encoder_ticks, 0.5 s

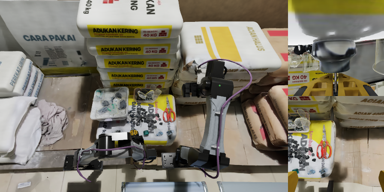R joints -13 76 97 -83 -5 -11, 273 -316 381, 47 -2 -88, 0 -100 2, 93. L joints -86 129 57 -31 -65 76, 173 -3 46, 90 17 -40, -18 98 0, 2. Camera -113 -43 1036, 48 -3 -88, -2 -100 2
1905,2914,3151,1104,1993,1917,93,1072,3512,2692,1697,1304,2914,2

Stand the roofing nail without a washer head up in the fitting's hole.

1905,2914,3151,1104,1993,1917,93,1080,3524,2702,1707,1306,2915,0
